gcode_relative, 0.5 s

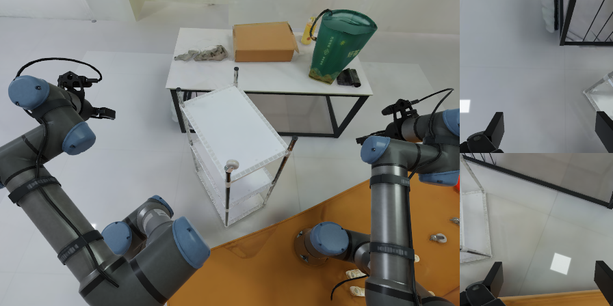R 322 -532 370, 47 15 -87, 33 -94 2, 88. L 375 441 418, 50 2 -87, 0 -100 -3, 88. Camera -158 -2 1060, 51 -2 -86, -1 -100 2

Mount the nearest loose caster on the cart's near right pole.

T1 G91 G1 X-72.3 Y-109.8 Z-44.9 A0.3 B-0.5 C20.7 S87.6
